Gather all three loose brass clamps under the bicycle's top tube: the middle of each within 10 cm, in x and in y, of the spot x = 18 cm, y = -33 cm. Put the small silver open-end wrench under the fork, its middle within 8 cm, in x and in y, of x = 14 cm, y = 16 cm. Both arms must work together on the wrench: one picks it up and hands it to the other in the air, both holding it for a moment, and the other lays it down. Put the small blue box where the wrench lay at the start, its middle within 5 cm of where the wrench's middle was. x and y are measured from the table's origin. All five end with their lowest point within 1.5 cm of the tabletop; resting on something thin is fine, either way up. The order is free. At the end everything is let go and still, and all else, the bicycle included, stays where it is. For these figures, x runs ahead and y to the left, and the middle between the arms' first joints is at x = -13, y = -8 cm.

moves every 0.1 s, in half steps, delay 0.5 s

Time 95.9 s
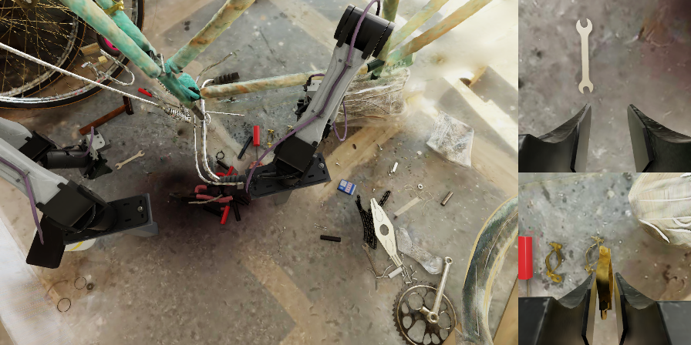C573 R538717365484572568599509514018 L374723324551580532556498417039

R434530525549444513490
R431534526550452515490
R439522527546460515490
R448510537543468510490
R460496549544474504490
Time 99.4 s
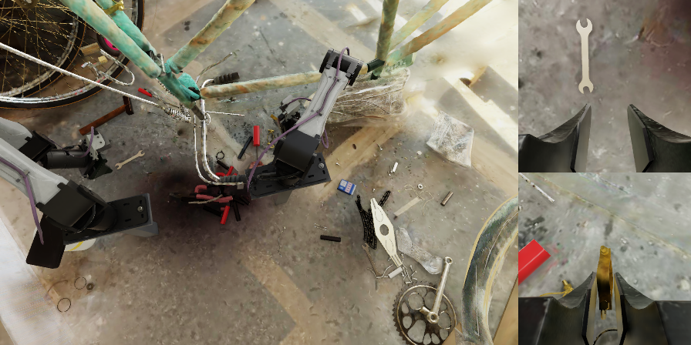C573 R517740378436535568573501568018 L374723324551580532556498417039

R498496500
R498496500
R498496500
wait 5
R500500500498500502517
R500500500498500502517
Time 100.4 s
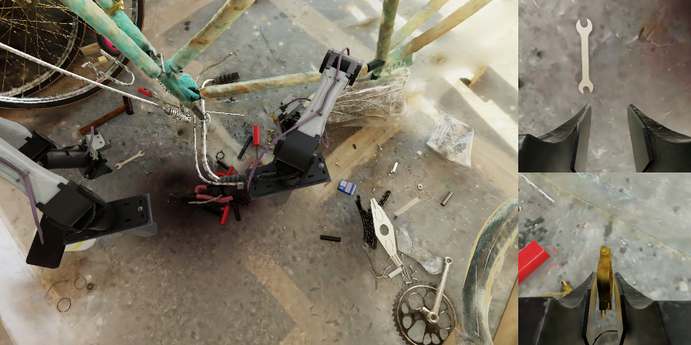C573 R517740378435535568573500569018 L374723324551580532556498417039

R500500500498500500515
hold
hold
hold
hold
R514482488
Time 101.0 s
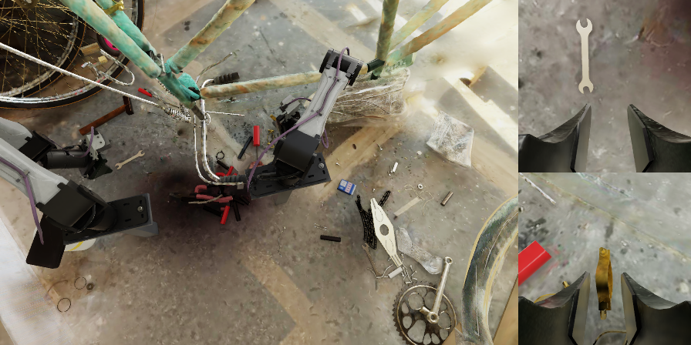C573 R517740378435534568572500569033 L374723324551580532556498417039

R526466477
R539446465496502497516
R552436461499500496516
R556434448495496495510
R554436435491494495500
R525460443490492501500
R489482450489490506500
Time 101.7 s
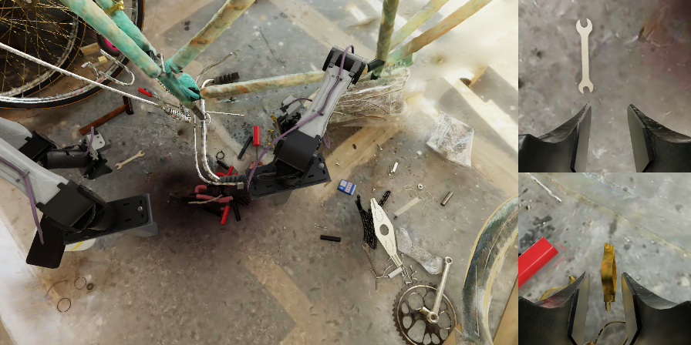C573 R520736375436536568573501568039 L374723324551580532556498417039

R464502458486490512500
R466504469488494512500
R477500480493496509500
R480500485495498507500
R483500489495498507500
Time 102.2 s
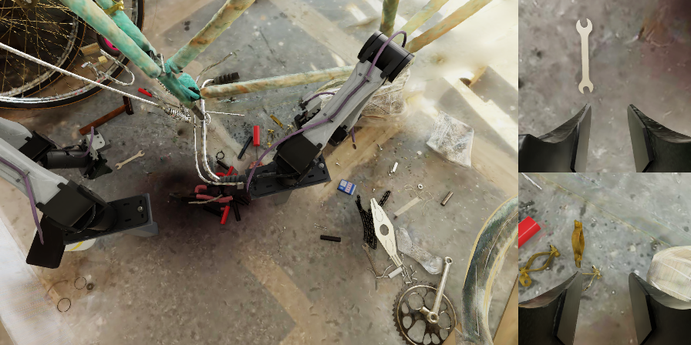C573 R535724370441541570574493567049 L374723324551580532556498417039

R489500492497500506500
R494500497
hold
hold
hold
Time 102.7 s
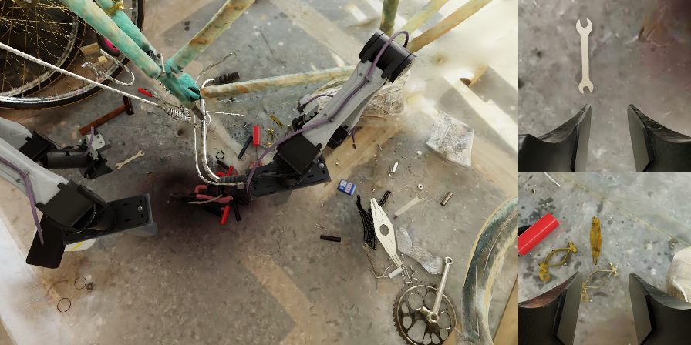C573 R531725366438542566572498569049 L374723324551580532556498417039

hold
hold
hold
hold
hold
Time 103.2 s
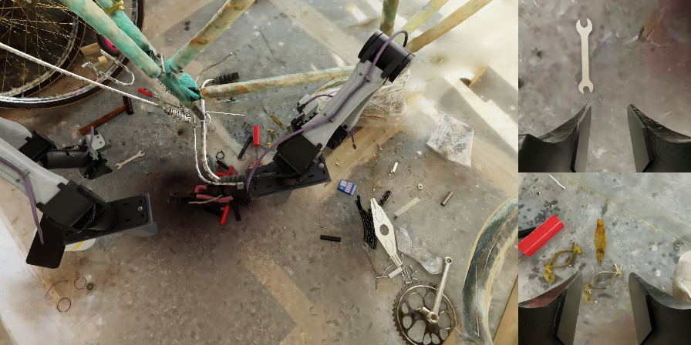C573 R530724366437541566572499569049 L374723324551580532556498417039

hold
hold
hold
hold
hold
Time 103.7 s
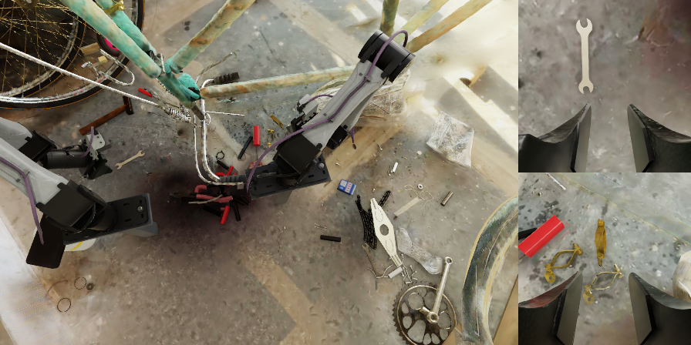C573 R530724366437541566572500569049 L374723324551580532556498417039

done
